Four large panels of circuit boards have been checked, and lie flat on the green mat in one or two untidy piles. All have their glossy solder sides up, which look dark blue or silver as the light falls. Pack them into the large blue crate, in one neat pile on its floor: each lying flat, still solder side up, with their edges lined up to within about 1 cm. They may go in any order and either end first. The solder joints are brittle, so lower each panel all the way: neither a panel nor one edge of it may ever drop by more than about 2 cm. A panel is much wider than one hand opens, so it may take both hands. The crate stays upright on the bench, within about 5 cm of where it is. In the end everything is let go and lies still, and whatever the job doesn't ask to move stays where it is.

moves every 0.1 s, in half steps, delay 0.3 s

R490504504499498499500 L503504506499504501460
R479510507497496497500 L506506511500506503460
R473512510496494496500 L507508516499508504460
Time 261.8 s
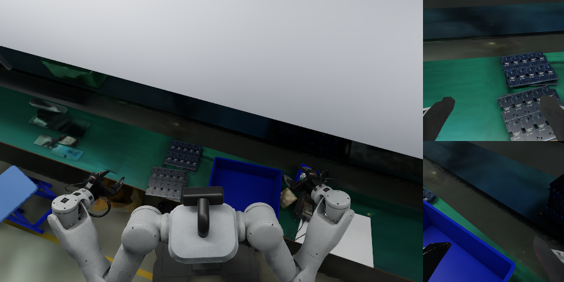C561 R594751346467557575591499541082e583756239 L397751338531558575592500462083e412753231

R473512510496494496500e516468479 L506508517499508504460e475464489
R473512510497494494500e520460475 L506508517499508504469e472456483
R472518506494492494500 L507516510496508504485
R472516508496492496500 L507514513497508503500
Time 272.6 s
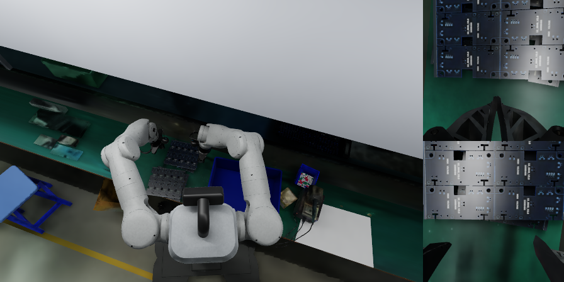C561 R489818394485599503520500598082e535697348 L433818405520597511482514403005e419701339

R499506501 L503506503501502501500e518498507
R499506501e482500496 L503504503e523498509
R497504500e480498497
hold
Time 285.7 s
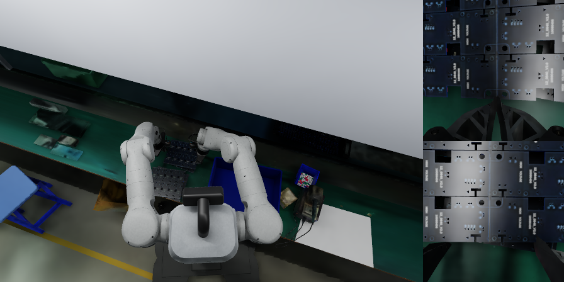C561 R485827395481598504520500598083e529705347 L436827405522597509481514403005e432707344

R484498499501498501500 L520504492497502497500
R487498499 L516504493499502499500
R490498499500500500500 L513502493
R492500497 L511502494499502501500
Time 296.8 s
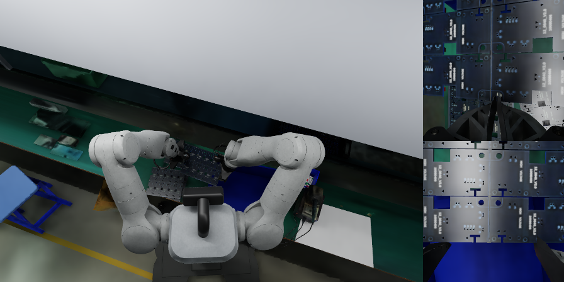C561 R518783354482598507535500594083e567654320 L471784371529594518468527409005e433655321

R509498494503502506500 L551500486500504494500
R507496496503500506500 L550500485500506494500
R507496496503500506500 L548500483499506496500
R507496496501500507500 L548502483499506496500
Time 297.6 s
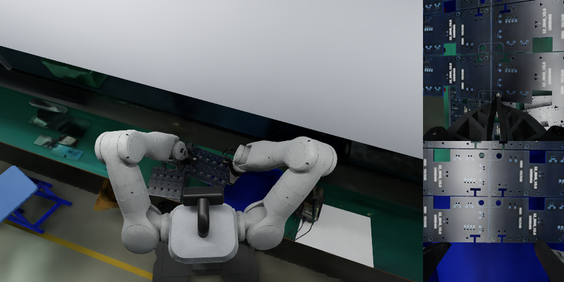C561 R529785350482598507537500593083e575655316 L482786368530594517466527410005e436656323

R504496499503500506500 L544500485500504494500e503508508
R511498497503500506500 L551500483500504494500
R508498497501500507500 L550500482499504496500
R508498497501500507500 L548502480499506496500
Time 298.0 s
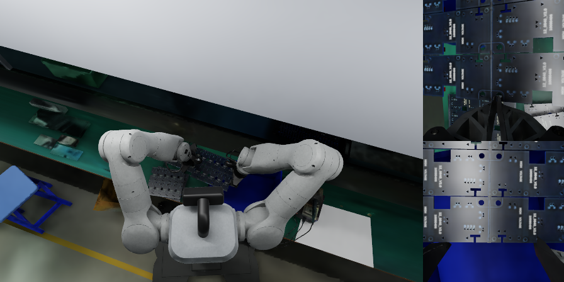C561 R532785349482598508538499592083e579655314 L486786367529594516465527410005e438657324

R508496497503500506500 L548502483499504496500
R508496497503500506500 L550500482499504496500
R508498497503498506500 L550500482499506496500
R499496501504498507500 L538498485499504496500e501508507
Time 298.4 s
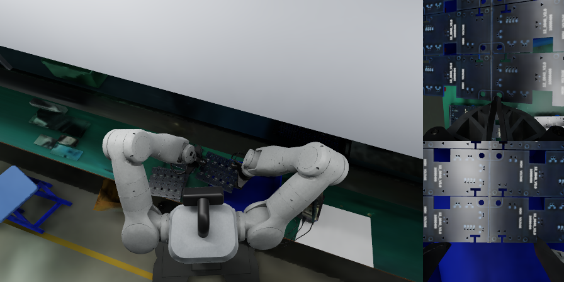C561 R538786346482598508539500592083e582655311 L491787365530594516464527410005e440658325

R499496501504500507500e518506487 L538500485e500510508
R504500499503500506500 L544502482500504494500
R507502496 L550504479500504494500
R507502496501498507500 L548506478499504496500
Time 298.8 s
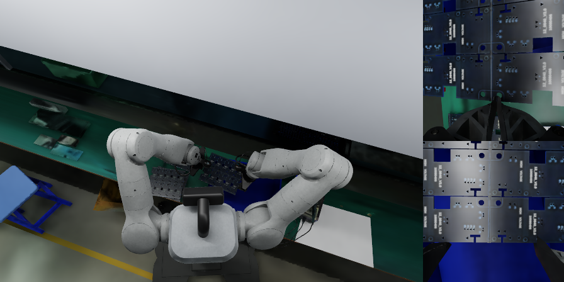C561 R542787345482598508539499592083e584655309 L496788364529594516464527411005e442659327

R507502496501498507500 L547506476497504494500
R508502497503500506500 L548504480497504494500
R508500497503500506500 L548502480
R507500496503498506500 L548504478
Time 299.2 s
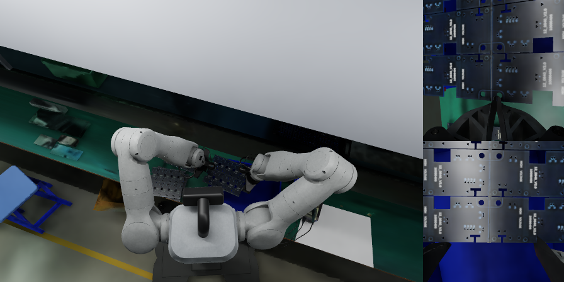C561 R547789343482598508539500592083e587656307 L501789362530594517464527411005e444661328

R497498500503498506500e514506489 L538500482
R496502499501500507500e517508492 L537504483
R500506497503500508500 L541508482
R504508496503498506500 L545510478e511520514
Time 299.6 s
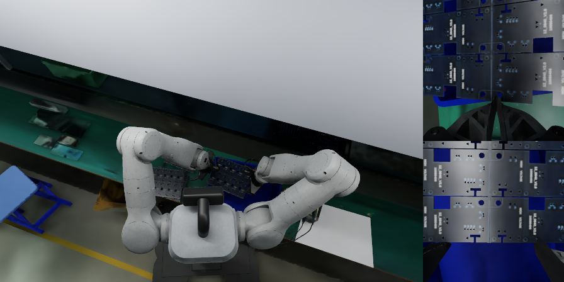C561 R552790341483598508539499592083e588656305 L506791360530594516464527411005e448663330

R504508499503498506500 L545508478e508520514
R504510499503498506500 L547508479499504496500
R504510496503500506500 L547510479499504496500
R504510496501500507500 L547510479500504494500
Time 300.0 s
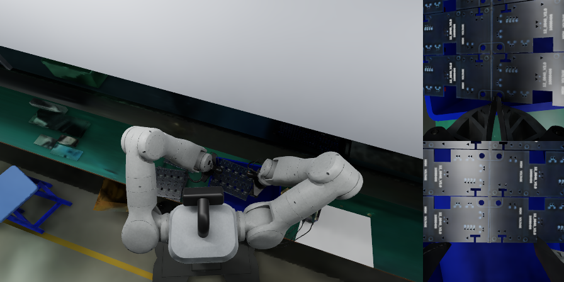C561 R556793339482598508539499592083e590658304 L510793358529594516464527411005e450665331

R504510496501500507500 L545510478500502494500
R496506499503498506500 L537504480497504494500
R490510501503498506500 L534508480497504494500
R492516503504498507500 L534514483
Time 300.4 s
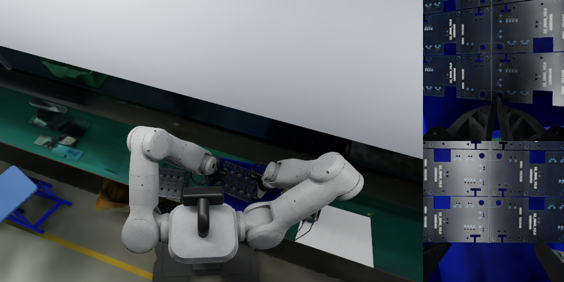C561 R561796337482598508539500592083e591659304 L515796356529594517464527411005e453668333

R494520500503498508500e521522504 L537520480
R494520500501498507500 L537520480
R493520501501498507500 L537520480499502496500
R493520501503498506500 L538520479e508532514
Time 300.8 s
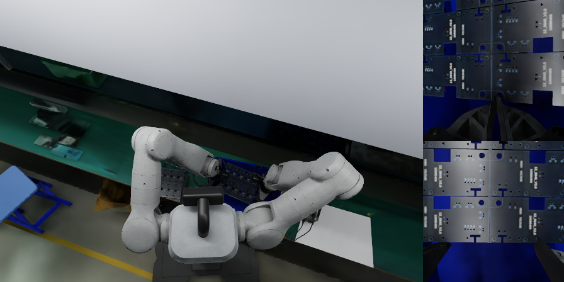C561 R564799336482598508539499592083e593661305 L517800354530594516464527411005e455671335

R494520500503498506500 L538518479497500494500e506534517
R493520499501498507500 L538518476496500493500
R487510504501498507500 L533508482499502493500
R484512507503496506500 L528510483500502494500
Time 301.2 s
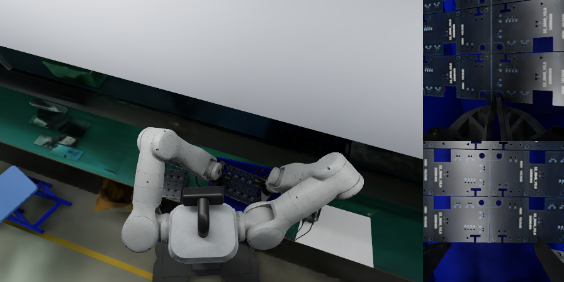C561 R566804335482598508538499592083e596665307 L520805353529594517464527411005e458676337

R483518508504494507500 L528518483499500496500
R482522510503494508500 L527524482499498496500e504536513
R480522511503494508500 L526524483499498496500e501538513
R482522510501494507500 L528522480497498494500
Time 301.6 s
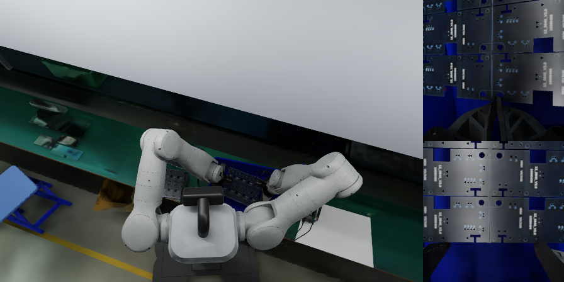C561 R569809334483598508537499593083e598669309 L522809351529594517466527410005e459680339

R482522510503494506500e517532503 L528522483499498493500
R480522511504492507500e518532501 L528524483499498493500
R479520510503494508500 L528524483497496494500
R479510510503496508500 L528512486
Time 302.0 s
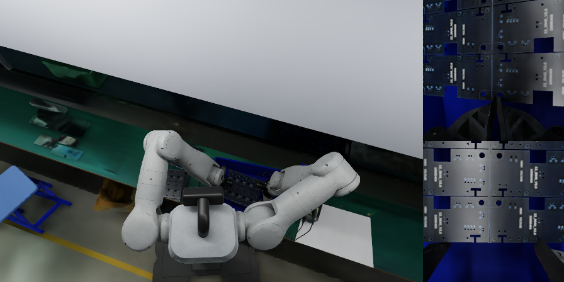C561 R570814334482598507534500594083e600674311 L523814350528594518468527409005e460686341

R474510511503494508500 L526510486
R473512513503492508500 L524512487500498494500
R473514513503494508500 L524514485500496494500
R473512510503494508500 L526512486500498494500
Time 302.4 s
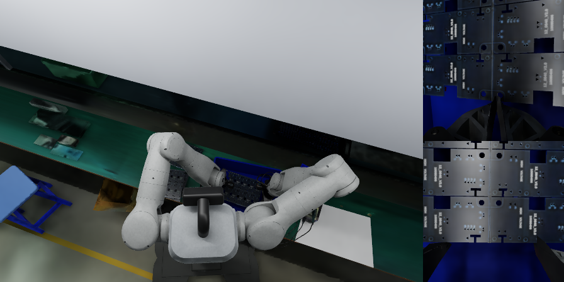C561 R571819334482598506531500595083e602679312 L524819349528594518471526408005e462691342

R472508511503494508500 L526510486499498496500e520510497
R473506513503494508500 L526508489499498496500e521508496
R473506513503494508500 L527506490499500493500
R472504511501496510500 L527506490500500492500
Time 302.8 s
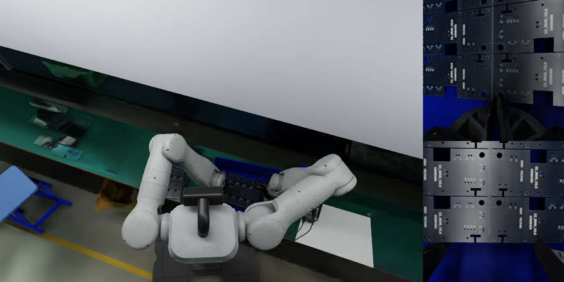C561 R572823334482598506528499596083e603683314 L524823347527594520475527407005e463695343

R470504510501496510500 L526504489499500493500
R473502510503496508500 L527504487499500493500
R473500510503496508500 L527502490499500493500
R472500511503496508500 L527500490500500494500
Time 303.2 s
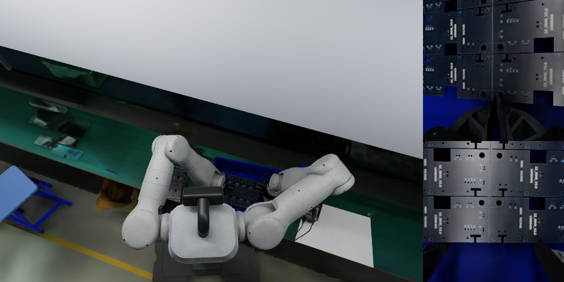C561 R572826335482598505526500597083e603685315 L524826347526594520476527407005e465697343

R472500511503496508500 L527500493500500494500e518502496
R470500510503496508500e507510496 L527500490500500494500
R470498510503496508500e507510496 L527498493500500494500
R470496510503498508500 L527496493500500492500
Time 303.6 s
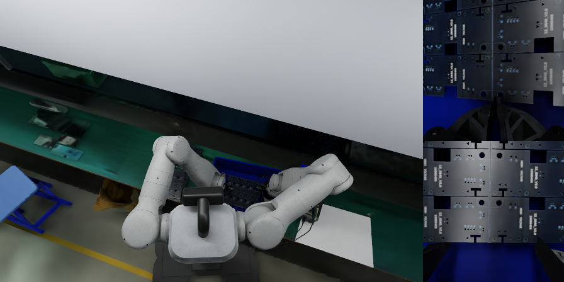C561 R572827335482598505524500597083e603687316 L524828346526594520478526406005e465698343

R470496510503496508500 L527496493500502492500
R472498508503496508500 L528496492499502493500
R470498510503496508500 L528496492499500493500
R470498510501498510500 L528498494500500494500
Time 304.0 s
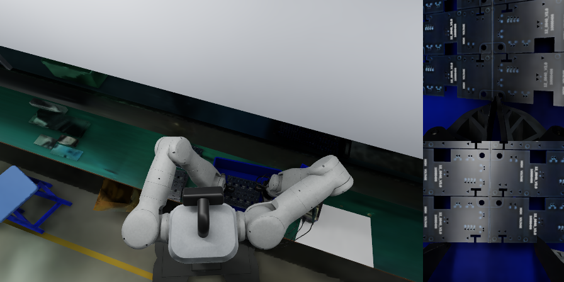C561 R572829335482598505523499597083e604688316 L524829346525594521479527406005e467699342

R470496510501498510500 L528498494500500494500
R470496510503496508500 L527498493501500493500
R469496511503496508500 L525498492500500492500
R469498508501496510500 L527498490499502493500e513500496
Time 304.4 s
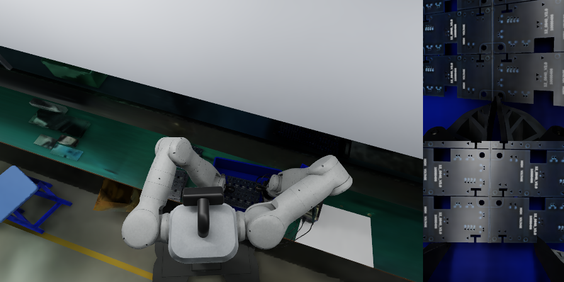C561 R573830335482598505522500597083e604689316 L524830346525594521480526406005e467700342

R470496510501498510500 L527494493499502493500e514498494
R470492510503498508500 L528492494500502494500
R469492508503498508500 L527492496500502494500
R469492508503498508500 L528492494500502494500
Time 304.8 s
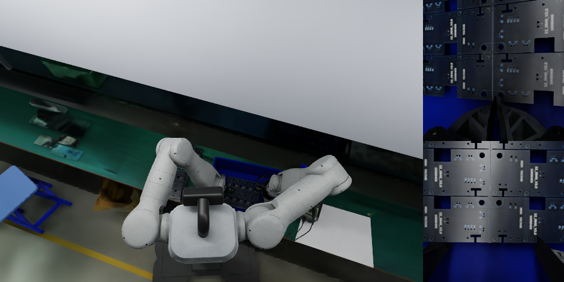C561 R573831336482598504521500598083e604690317 L524831345525594521481526406005e468701342

R469492508503498508500 L528490494500502492500
R469492508503498508500 L527490493500502492500
R469492508501498507500 L527490493499502493500
R469490508501498507500 L527492493500502494500
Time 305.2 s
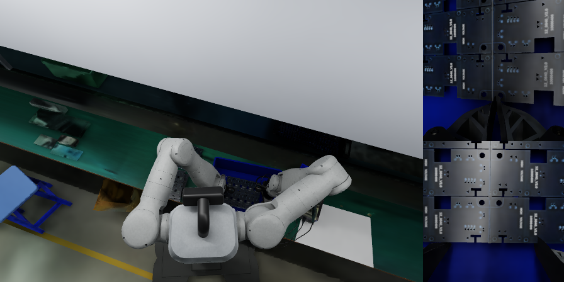C561 R573831336482598504521500598083e604690317 L524831345525594521481526406005e469700342

R469490508503498508500 L527492496500502494500
R469490508501498510500 L527490493500502494500
R469492506501498510500 L527490493499502493500
R470492507503498508500 L527490493499502493500
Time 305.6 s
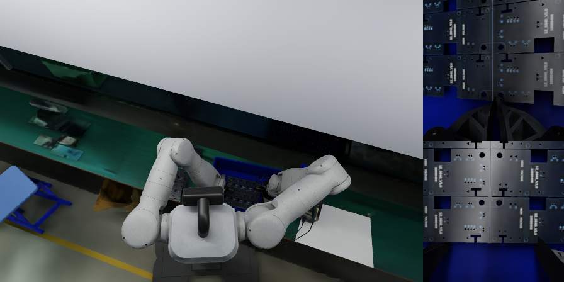C561 R573831336482598504521499598083e604690317 L524831346525594521481527406005e469700342

R470492507503498508500 L528490494500502492500
R470492507503500508500 L528490494500502492500
R470492507503500508500 L528490494499502493500
R470492507500498508500 L528492494499502493500
R470492507501498507500 L528490494501502493500
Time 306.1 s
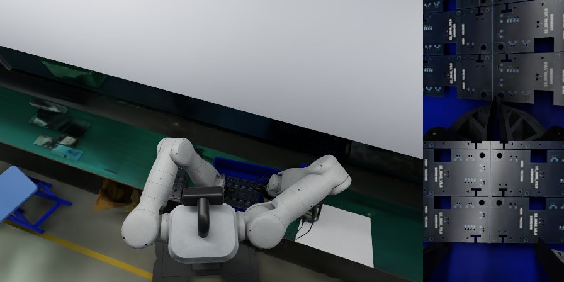C561 R573831336482598504521499598083e604690317 L524831346525594521481527406005e469700342

R470492507503498508500 L528490494501502493500
R469492506503498508500 L528492492499502493500
R469492506501498510500 L528492492499502493500
R469492506501500510500 L527492493499502493500
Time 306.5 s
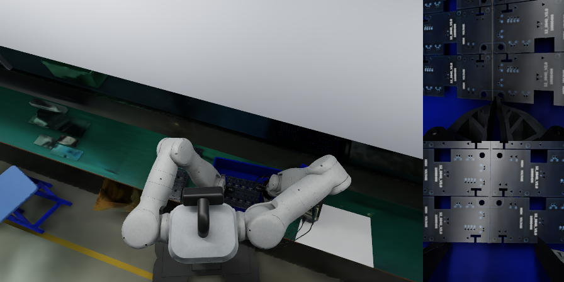C561 R573831336482598504521499598083e604690317 L524831346525594522481527406005e469700342

R469492506501500510500 L527492493499502493500
R470490507501498507500 L527490493499502493500
R470490507501498507500 L528490492499502493500
R470492507503498508500 L528490494501502493500
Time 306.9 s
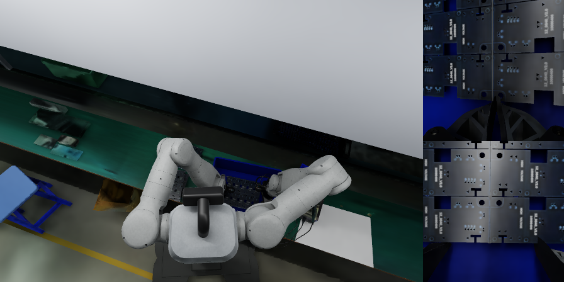C561 R573831336482598505521499598083e604690317 L524831346525594521481527406005e469700342

R470492507503500508500 L528490494501502493500
R469492506501498510500 L528492492499502493500
R470492504500498508500 L528492492499502493500
R470492507501498510500 L528492492499502493500
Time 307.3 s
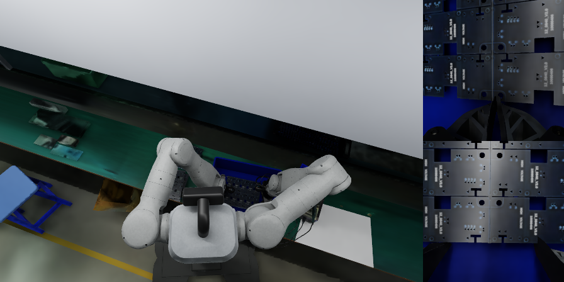C561 R573831336482598505521499598083e604690317 L524831346525594522481527406005e469700342

R470492507503498508500 L528490494499502493500
R470492507503498508500 L528490494499502493500
R470492507503500508500 L528490494501502493500
R470492507501500507500 L528490494501502493500
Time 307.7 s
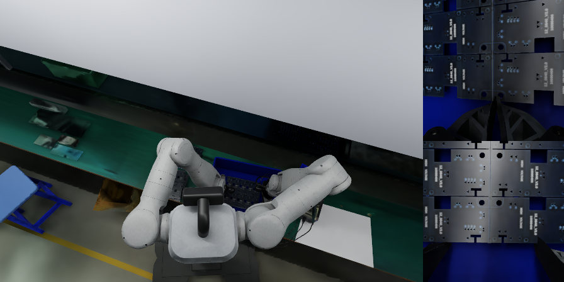C561 R573831336482598504521500598083e604690317 L524831345525594521481526406005e469700342

R470492504500498508500 L528492492499502493500
R469492506501498510500 L527492490499502493500
R470492507503498508500 L528492492499502493500
R470490507503498508500 L528490494499502493500
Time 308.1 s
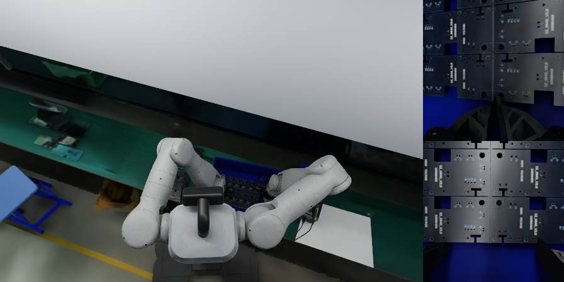C561 R573831336482598504521499598083e604690317 L524831346525594522481527406005e469700342

R470492507503498508500 L528490494499502493500
R470492507503498508500 L528490494501502493500
R470492507503498508500 L528490494501502493500
R470492507500498508500 L528492492499502493500
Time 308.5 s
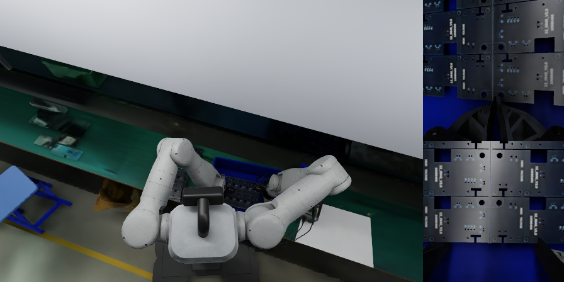C561 R573831336482598504521500598083e604690317 L524831345525594521481526405005e469700342

R469492506500498508500 L528492492499502493500
R470492507503498508500 L528490494499502493500
R470492507503500508500 L528490494499502493500
R470492507503500508500 L528490494501502493500
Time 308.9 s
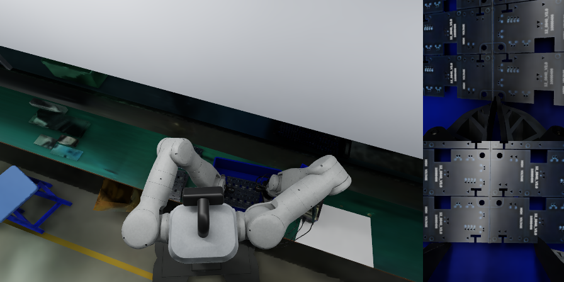C561 R573831336482598504521500598083e604690317 L524831345525594521481527406005e469700342

R470490507503498508500 L528490494501502493500
R469490506500498508500 L528492492499502493500
R469492506500498508500 L528492492499502493500
R470492507503498508500 L527490493499502493500
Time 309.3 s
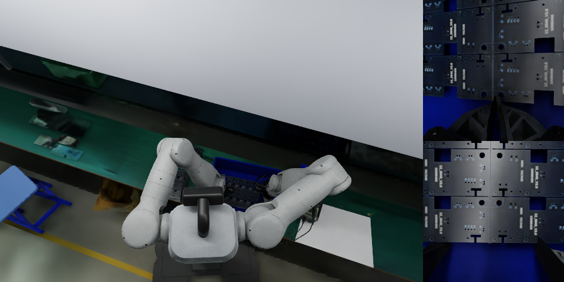C561 R573831336482598505521499598083e604690317 L524831346525594522481527406005e469700342

R470492507503498508500 L528490494499502493500
R470492507503498508500 L528490494500502492500
R470492507503500508500 L528490494501502493500
R470492507503500508500 L528490494500502494500
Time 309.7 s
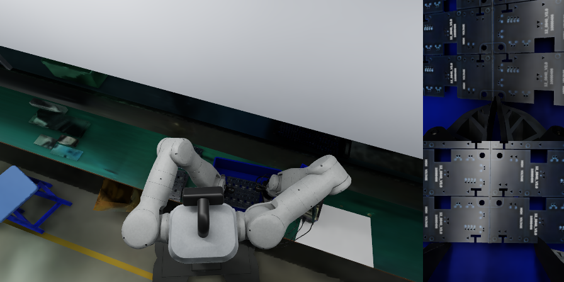C561 R573831336482598504521500598083e604690317 L524831345525594521481526405005e469700342

R469492506500498508500 L528492492499502493500
R470490507500498508500 L530492493499502493500
R470490507503498508500 L530490493499502493500
R470492507503498508500 L528490494500502492500
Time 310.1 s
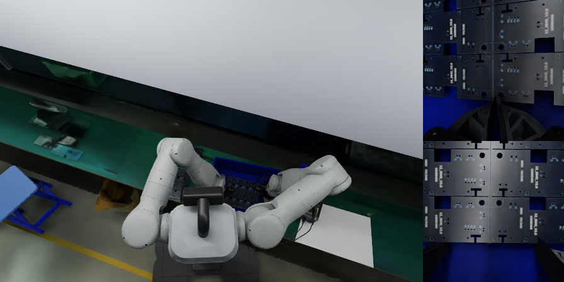C561 R573831336482598505521499598083e604690317 L524831346525594522481527406005e469700342

R470492507503498508500 L530490493500502492500
R470492507501500507500 L528490492499502493500
R470492507500500508500 L528490494499502493500
R470492507501498510500 L528490494500502492500
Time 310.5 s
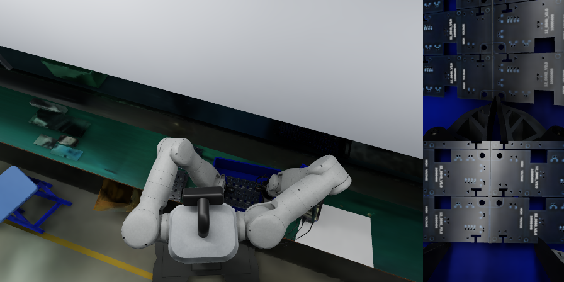C561 R573831336482598505521499598083e604690317 L524831346525594521481527406005e469700342

R470492510503498508500 L528490494501502493500
R472492508503498508500 L530490493500502494500
R470492507503498508500 L528492492499502493500
R470492507503498508500 L528492492499502493500
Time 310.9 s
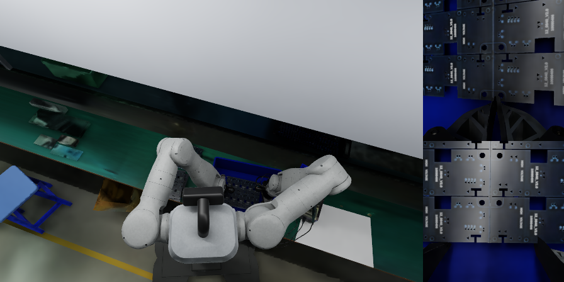C561 R573831336482598504521500598083e604690317 L524831346525594522481527406005e469700342

R470492507503498508500 L530490493499502493500
R470492507503500508500 L530490493499502493500
R470492507503500508500 L530490493500502492500
R470492507501498507500 L528490492500502492500
R470490507500498508500 L528490492499502493500
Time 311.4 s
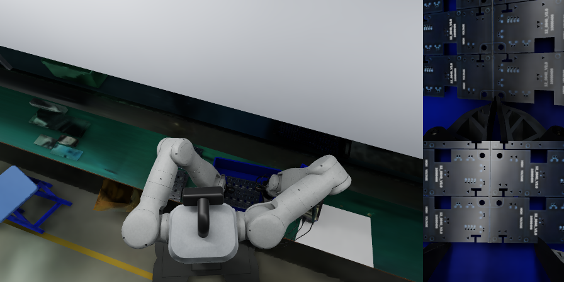C561 R573831336482598504521499598083e604690317 L524831346525594521481527406005e469700342

R469490506500498508500 L528492492499502493500
R470492507503500508500 L528490494500502492500
R470492510503500508500 L528490494500502492500
R470492507503498508500 L528492494499502493500
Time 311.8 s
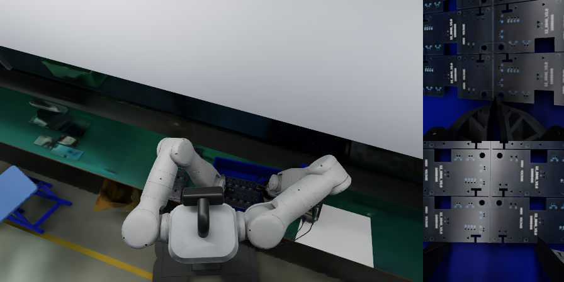C561 R573831336482598504521500598083e604690317 L524831345525594521481526406005e469700342

R470492507503498508500 L528492492499502493500
R470492507503498508500 L528490492500502494500
R470492507501498510500 L528490492500502494500
R470492507501498510500 L528492492499504493500
